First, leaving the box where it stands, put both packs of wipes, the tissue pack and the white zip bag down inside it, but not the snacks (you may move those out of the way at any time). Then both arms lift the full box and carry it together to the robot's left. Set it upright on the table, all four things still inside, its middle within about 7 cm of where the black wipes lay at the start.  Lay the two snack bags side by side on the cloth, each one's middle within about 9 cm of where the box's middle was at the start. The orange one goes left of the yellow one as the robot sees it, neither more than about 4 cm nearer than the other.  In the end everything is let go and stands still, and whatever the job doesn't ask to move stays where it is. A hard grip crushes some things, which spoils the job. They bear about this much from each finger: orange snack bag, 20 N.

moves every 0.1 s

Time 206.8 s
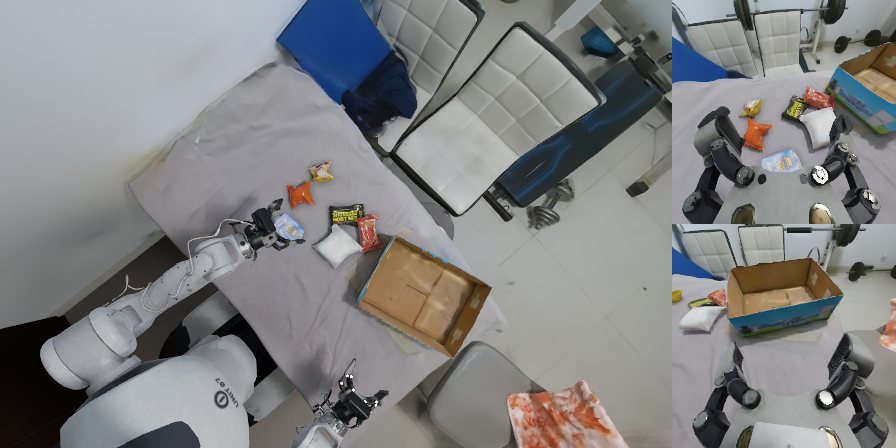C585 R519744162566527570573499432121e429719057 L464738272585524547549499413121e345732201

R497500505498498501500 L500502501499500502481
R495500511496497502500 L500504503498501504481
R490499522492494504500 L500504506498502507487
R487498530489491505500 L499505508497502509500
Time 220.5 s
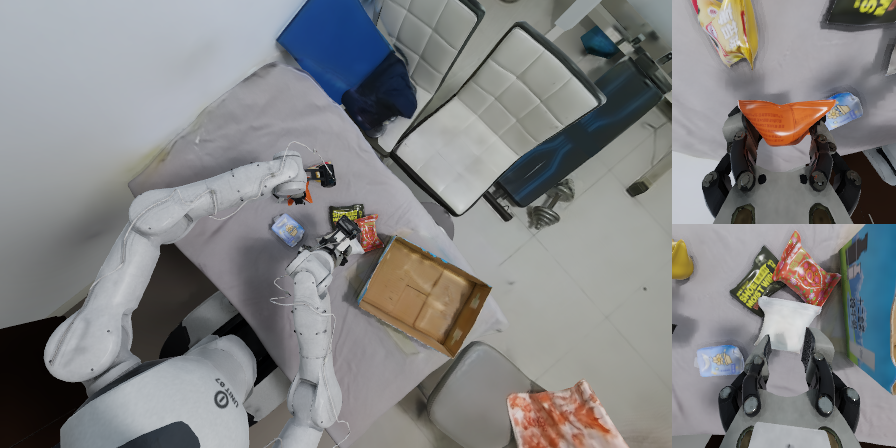C585 R495761254531590532573498432043e478712156 L461769298500600501517501401067e392686267

hold
R500500500500500500504
R500500500500500500504
hold
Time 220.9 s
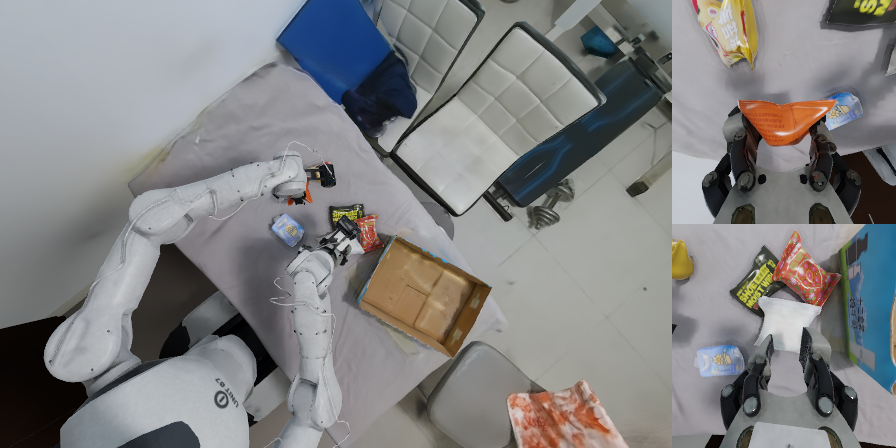C585 R495761254531590532573498432035e478712156 L461769298500600501517501401067e392686267

R500500500500500500504
hold
R500500500500500500504
R500500500500500500504
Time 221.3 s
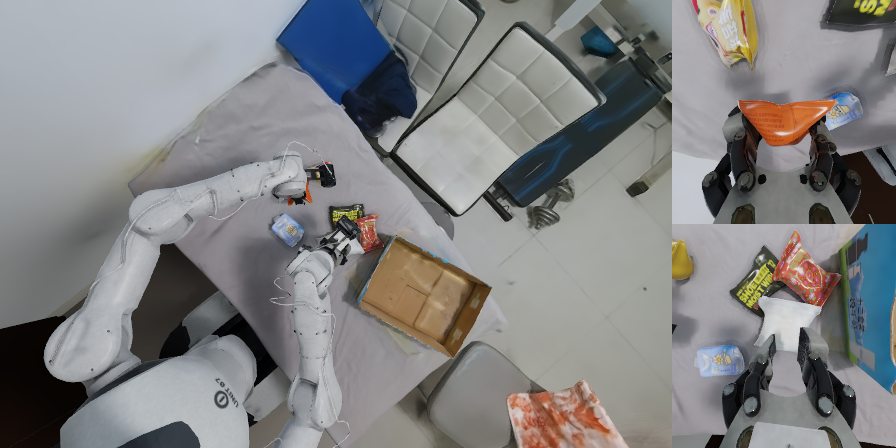C585 R495761254531590532573498432029e478712156 L461769298500600501517501401067e392686267

hold
R500500500500500500504
hold
R500500500500500500504
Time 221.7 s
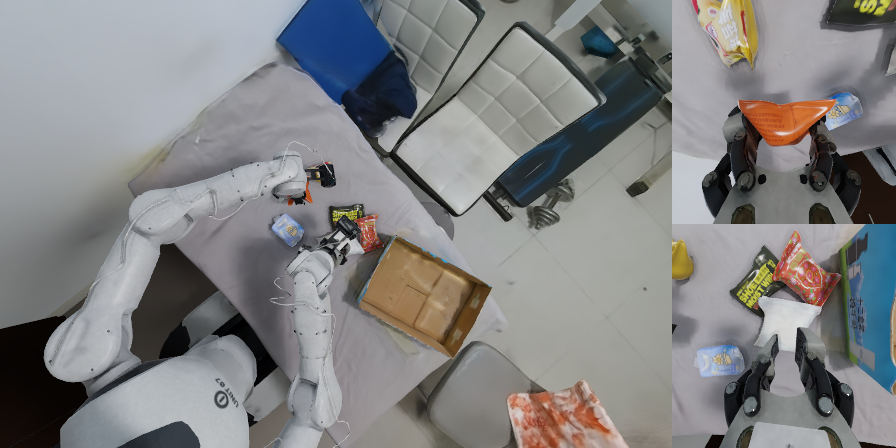C585 R495761254531590532573498432022e478712156 L461769298500600501517501401067e392686267

R500500500500500500504
hold
R500500500500500500504
hold
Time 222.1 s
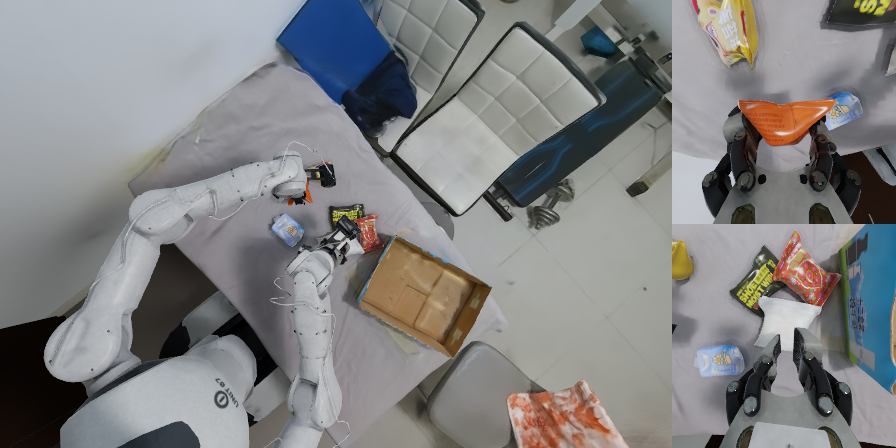C585 R495761254531590532573498432015e478712156 L461769298500600501517501401067e392686267

R500500500500500500504
R500500500500500500504
hold
R500500500500500500504
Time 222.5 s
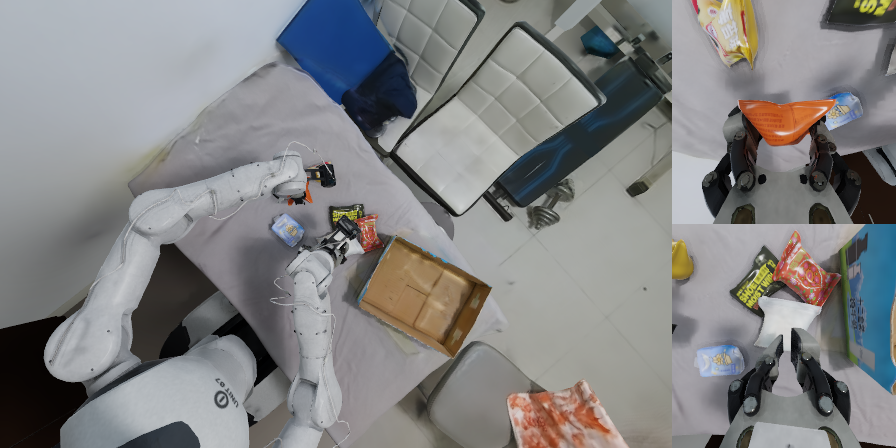C585 R495761254531590532573498432009e478712156 L461769298500600501517501401067e392686267

hold
R500500500500500500504
R500500500500500500504
hold
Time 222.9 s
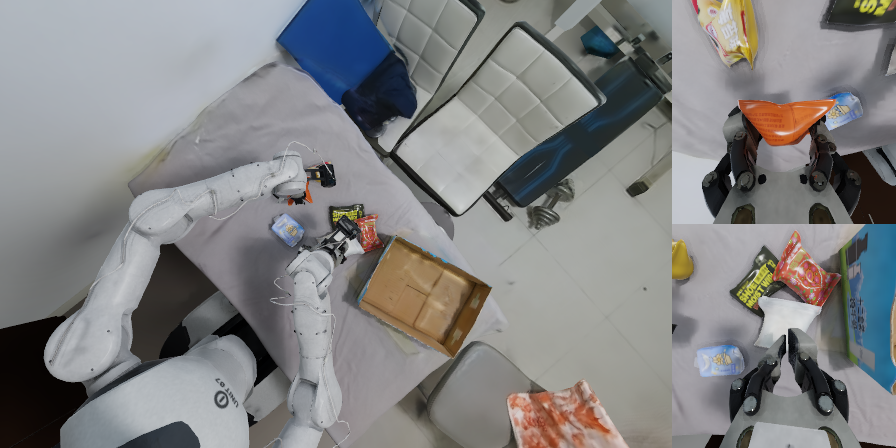C585 R495761254531590532573498432001e478712156 L461769298500600501517501401067e392686267

R500500500500500500504
hold
R500500500500500500504
hold
R501501501500502499540
R501503501501503499540
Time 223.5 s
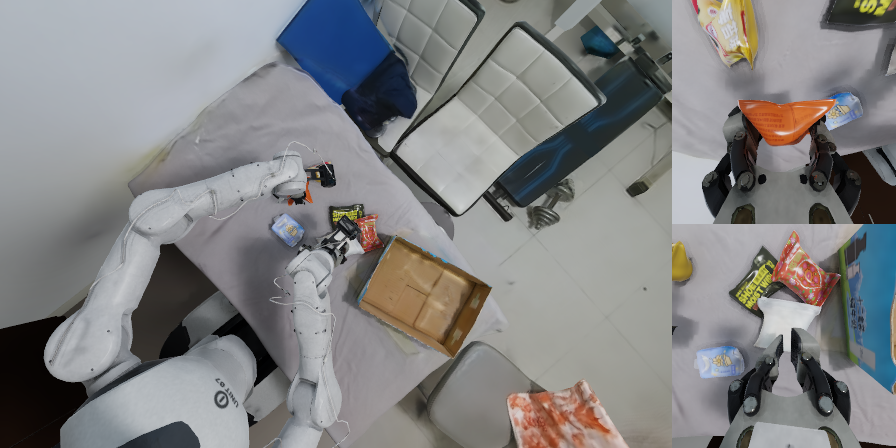C585 R495761254532589531572498431009e478712156 L461769298500600501517501401067e392686267

R501504501501504499540
R501505501501504499540
R501505502501505499540
R502506502501507499540
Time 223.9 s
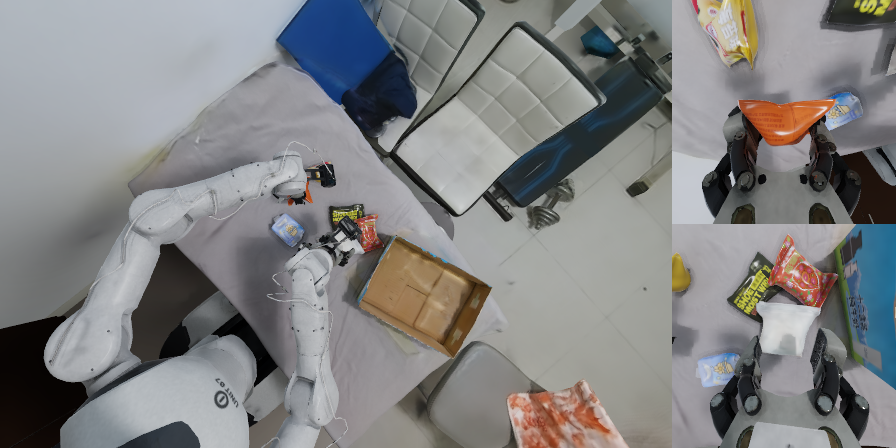C585 R496763254536588530567498426078e476712157 L461769298500600501517501401067e392686267

R501505501501505499540
R501505501501505499535
R502507502502506499521
R500505501501505499508e486504503
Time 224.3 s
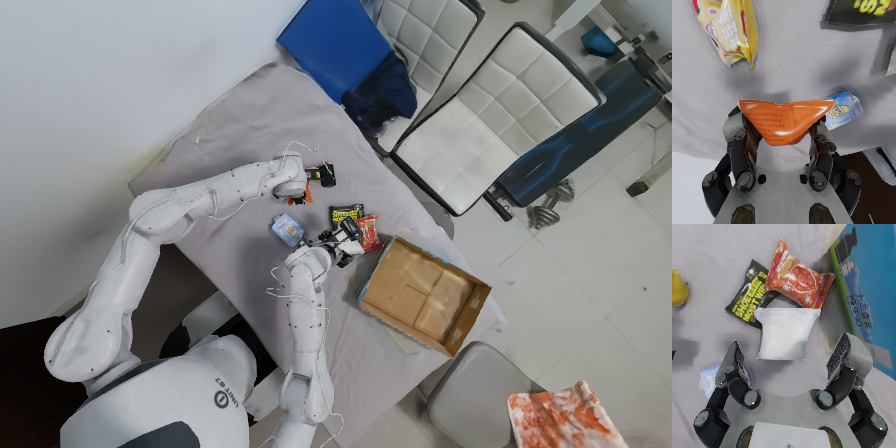C585 R498764255541586529561498421119e473713158 L461769298500600501517501401067e392686267

R499503499e490504502
R496503500
R499502500
hold
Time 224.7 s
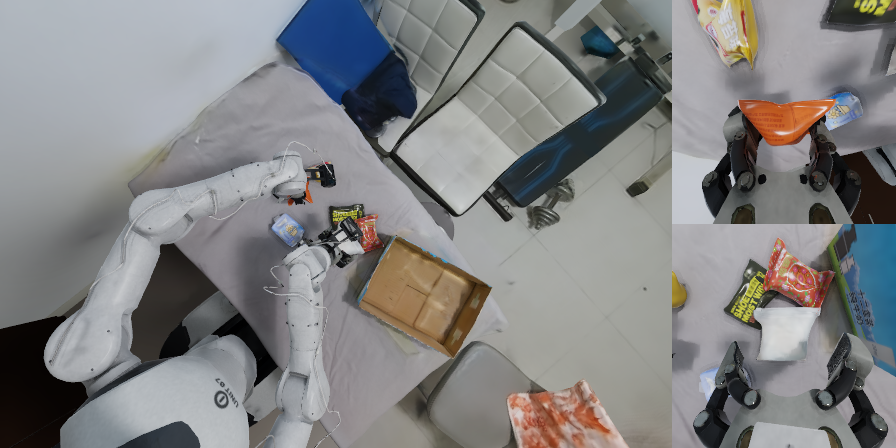C585 R497765255541587529560499420119e471713159 L461769298500600501517501401066e392686267

hold
hold
R500505500
R500509499
R500519498499499501500
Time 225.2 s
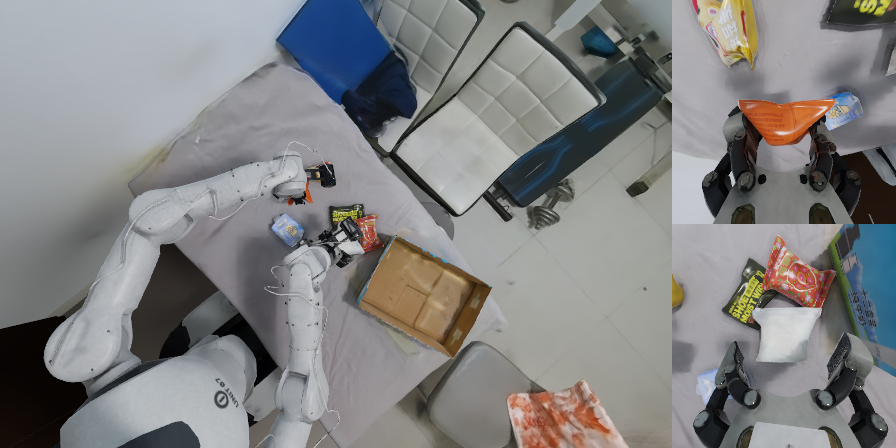C585 R497767255541587529560499420119e470714159 L461769298500600501517501401066e392686267

R500526499
R499532498
R498533498
R498529498
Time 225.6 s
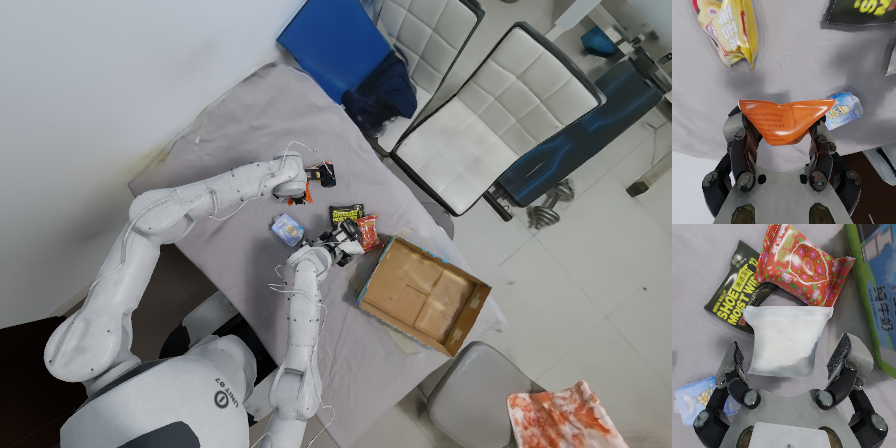C585 R497779255540587529561498421119e466715159 L461769298500600501517501401066e392686267

R499524498
R499519499
R499517498
R499512499500501501460
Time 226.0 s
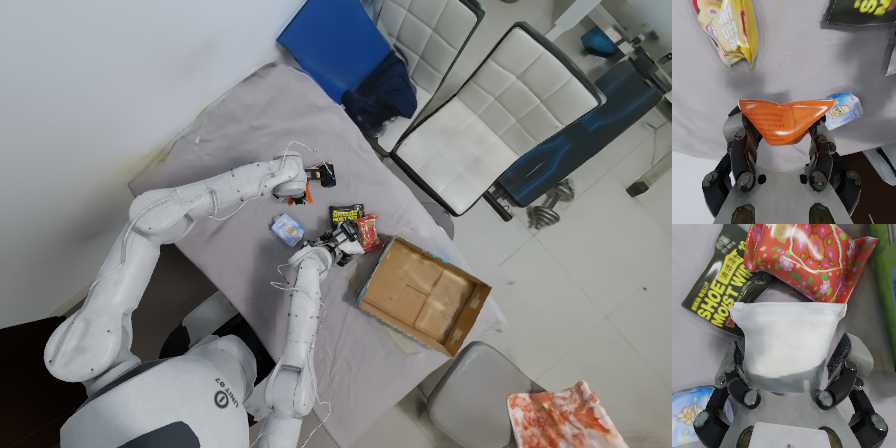C585 R497786255540587529561499420114e463715161 L461769298500600501517501401066e392686267

R499507499500501501460
R500503499500500500460
R501503497499500500460
R501503497499500500460
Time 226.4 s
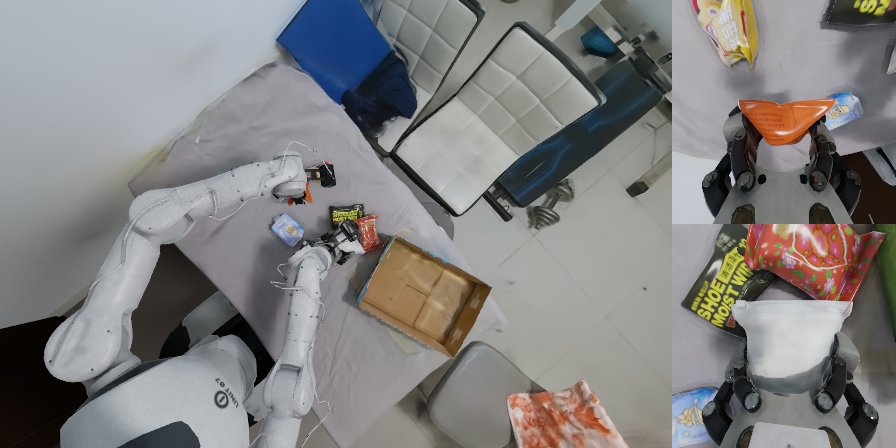C585 R497786256540587530560499420096e463714161 L461769298500600501517501401066e392686267

R501503497499500500460
R501496497
R501488497
R501473499500500500460
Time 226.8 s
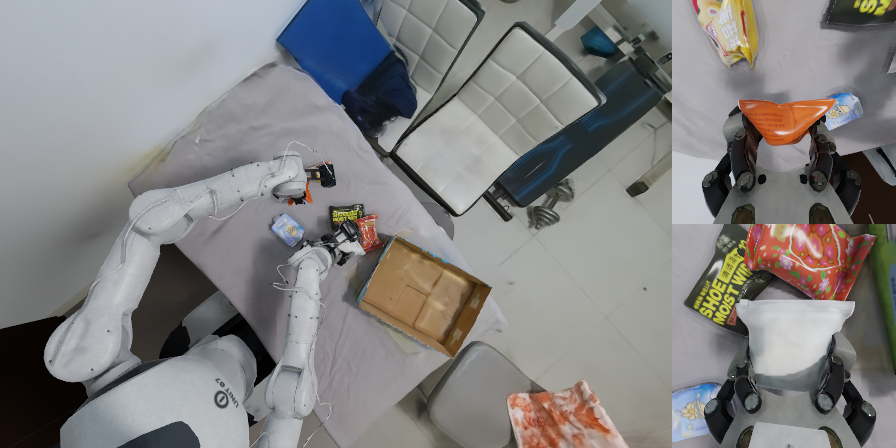C585 R497783254539588528560499420088e465715160 L461769298500600501517501401066e392686267

R501461501500500500460
R502451503501500499460
R503447503502500498460
R503458502501499498460e509496500
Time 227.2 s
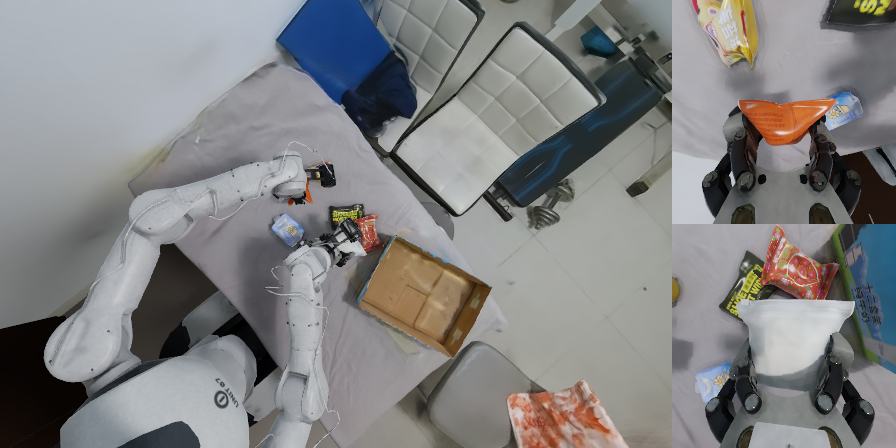C585 R497766254540587528560498420085e470714159 L461769298500600501517501401066e392686267

R503471502e503497501
R499487501
R500494501
R501498501
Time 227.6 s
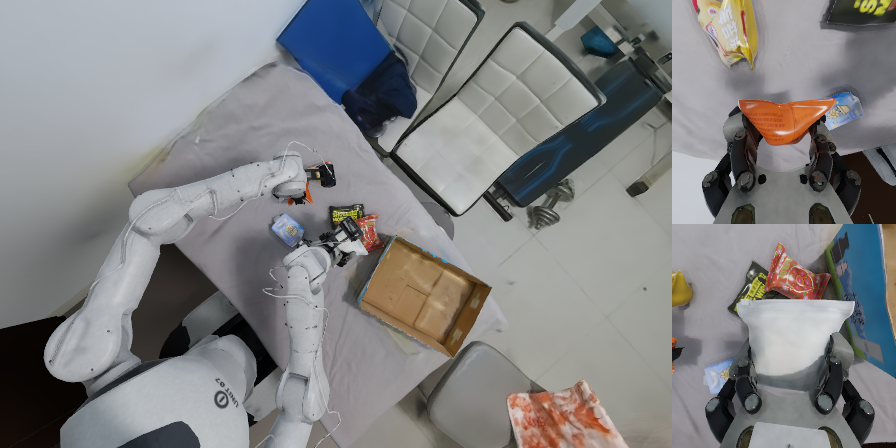C585 R497761255540587529561498420085e471713159 L461769298500600501517501401066e392686267

hold
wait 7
R504495498500499500490 L500500495500503500500
R508489496500497500490 L499500489500505500500
R517482491501494500490 L498500480500509500500
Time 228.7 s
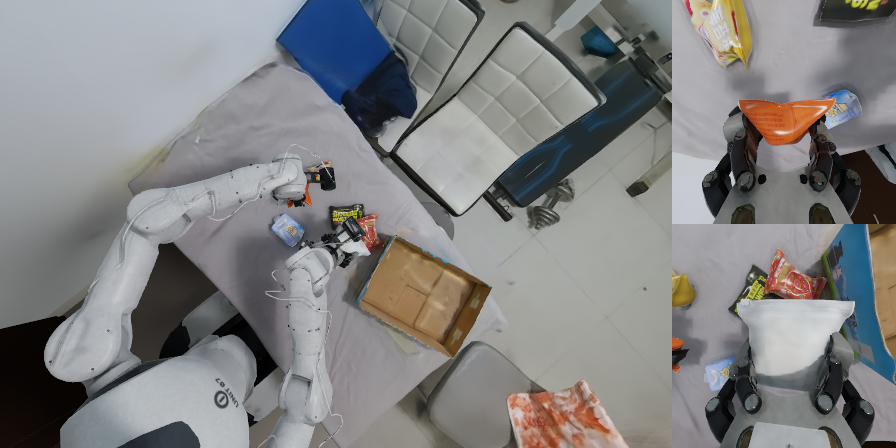C585 R499758254539587530563499422085e474713157 L461768295500600501512501401066e391686268

R522479488501493500490 L497500474500512500500
R528482486500493500490 L496500470500513500500e488491505
R530486485500492500490 L496501469500514500500e490490505
R533492483500493500490e517506481 L496500470500514500500
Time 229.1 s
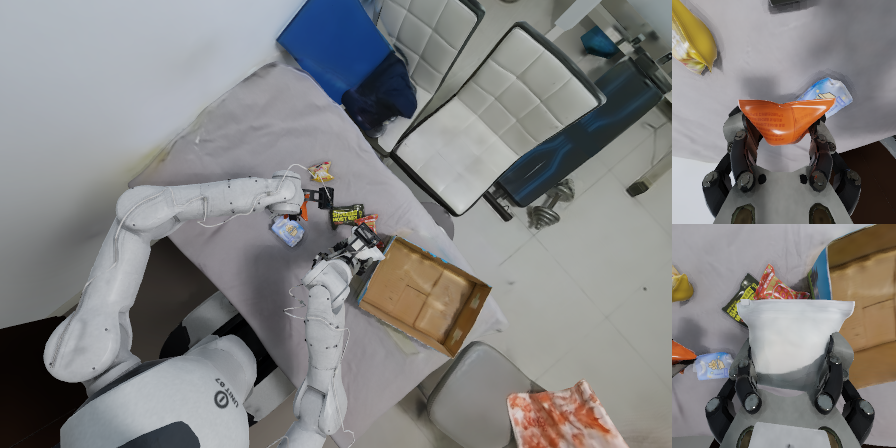C585 R508752249535587534571499429085e482714152 L460769285500600501497501400066e386684269

R533497483500493500490 L497499469500514500500
R531501482500494500490 L497499469500515500500
R532502482500494500490 L496500468500515500500
R532502482500494500490 L496500468500514500500e497492502
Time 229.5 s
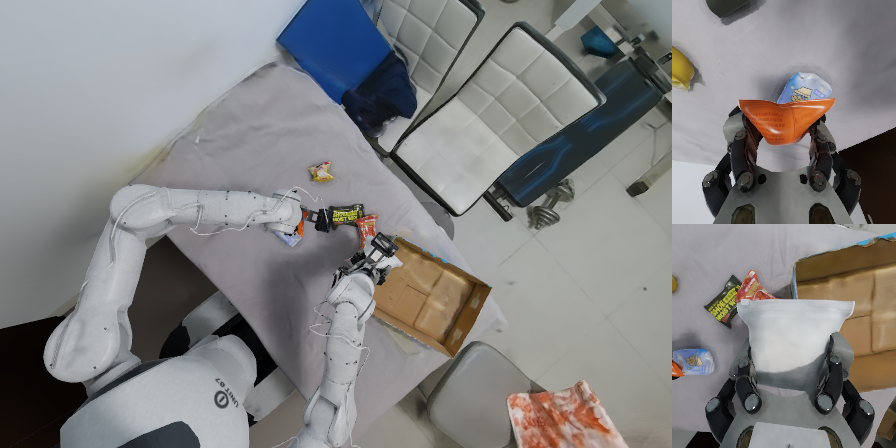C585 R520751242531587538578499437085e488716144 L458768273501600501478501402066e384683270

R533502482500494500490e521497479 L496501468500514500500e499490502
R533502482500493500490e522495479 L496499469500514500500
R535500482500493498490 L496499469500514500500
R534501482500494499490 L497499469500515500500
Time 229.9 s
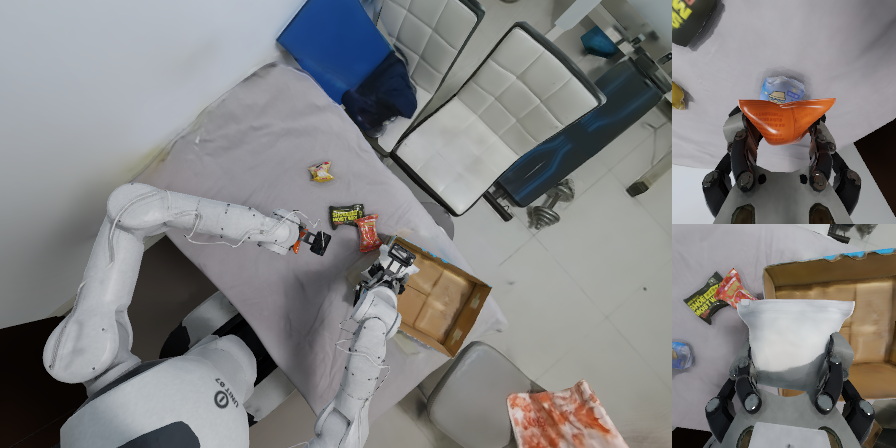C585 R534751235527587542585499447085e496715136 L456768260501600501458501409066e383681271

R534502482500494500490 L496500468500515500500
R533508485500494500490 L496500468500514500500
R531515487500494500490 L497499467500514500500e508493500
R521526494499497500490e507495495 L497500467500515500500e510492500
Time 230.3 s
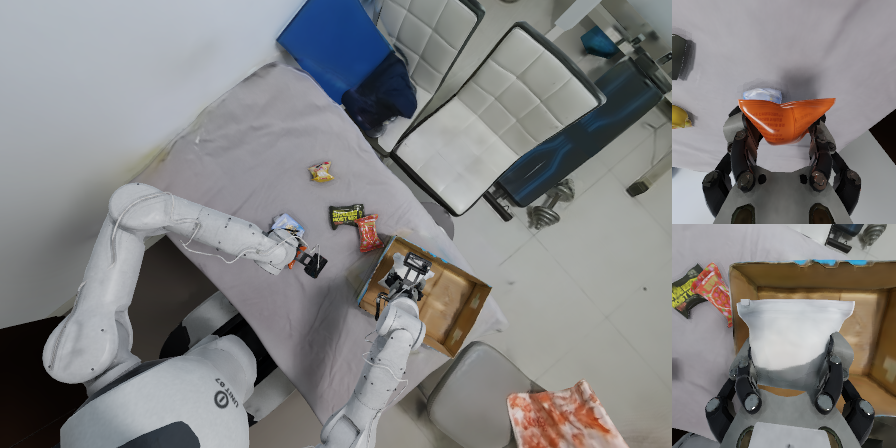C585 R546756230523587545589500455085e499714132 L455769248501600501441501419066e385680271

R514532499e502497501 L497501468500515500500
R506535504 L496505469500516500500
R502536506 L497508470499517500500
R500536508 L496514472499517500500
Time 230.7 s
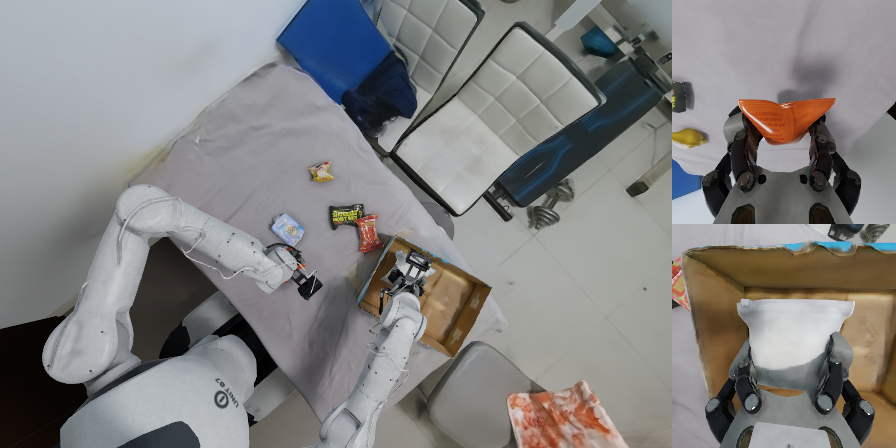C585 R549769232523587544589499455085e498713135 L454771237501600501425501434066e388680270

R500536507 L497518475500517500500e514503496
R500530505 L496523479499516501500e514505495
R500525503 L497525484500515501500
R501519503 L498525492500511501500
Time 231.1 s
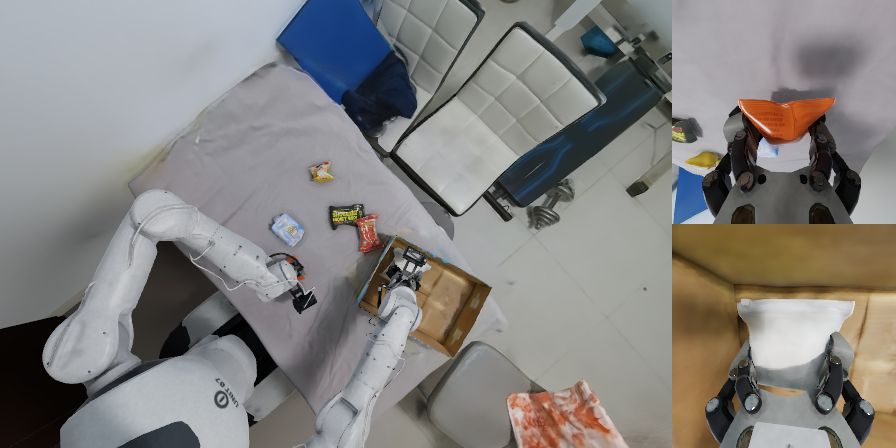C585 R549780234523587544589499455085e495712140 L453780229501600500413501451066e393683268

R501517502 L498524494500508501500
R500509501500499500520 L499519498500503500500
R500503499500500500520 L499515498
R499503497499500500517 L499508499500500500527
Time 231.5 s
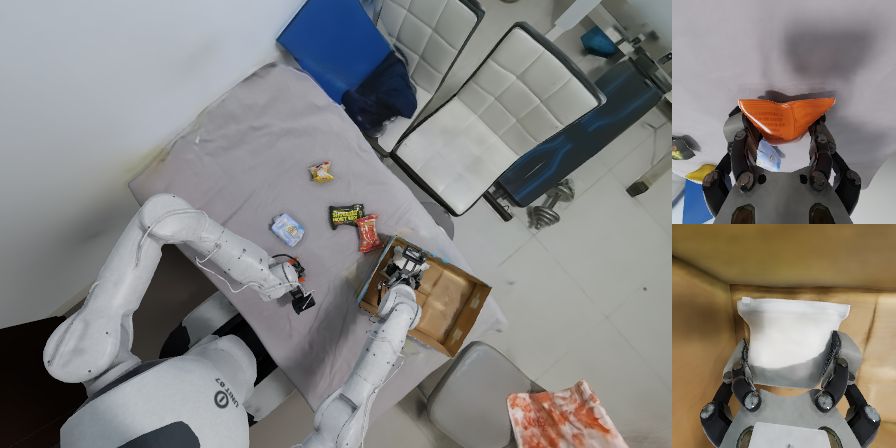C585 R549782235523587545589499455102e494711143 L452786229501600500411501455070e395686267

R499502498 L500504499500501500527
R499495498 L500502499500501500518
R500488498 L500501499
R500500500 L500500500
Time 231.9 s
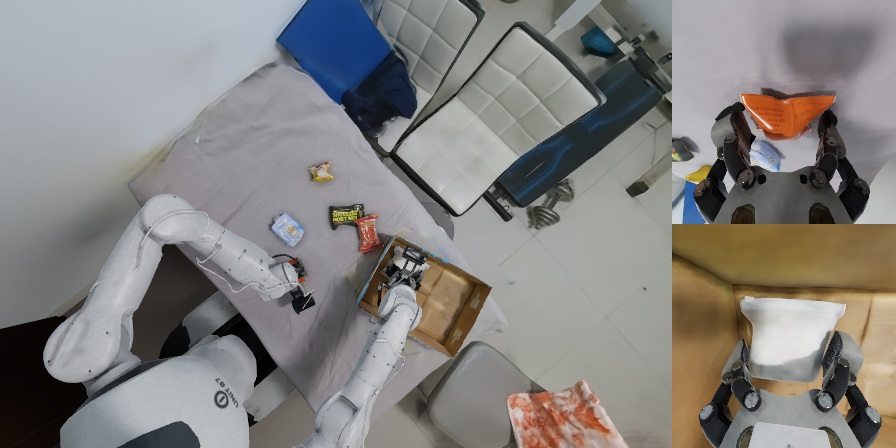C585 R549780235523587544589499455104e495711142 L452787229501600500411501455091e395687266

R500500500
hold
R500497500
hold
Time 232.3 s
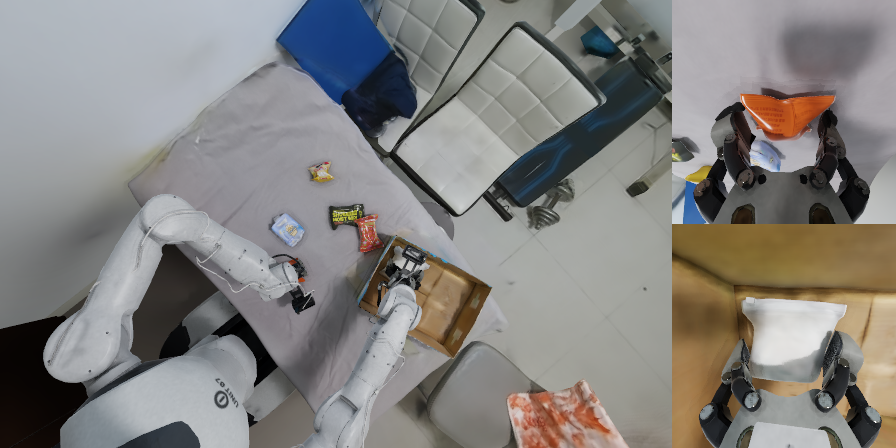C585 R549780235523587544589499455104e495711142 L452787229501600500410501456091e395686267

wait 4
R500495500500500500507 L500490500
R500490500500500500507 L500480500
R500486500 L501469500500499499500
R500485499 L502464501500498498500
